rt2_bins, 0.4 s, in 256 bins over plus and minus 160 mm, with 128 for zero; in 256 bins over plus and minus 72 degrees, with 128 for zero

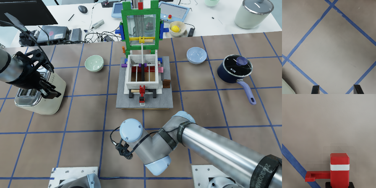R 254 30 48, 0 0 -100, 62 78 0, 19. L 424 353 325, 10 -2 -99, -73 -68 -6, 41. Camera 182 -28 795, 41 4 -91, -2 -100 -6

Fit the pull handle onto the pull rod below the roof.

0 138 92 168 128 162 102 254 169 51 127 113 95 120 64
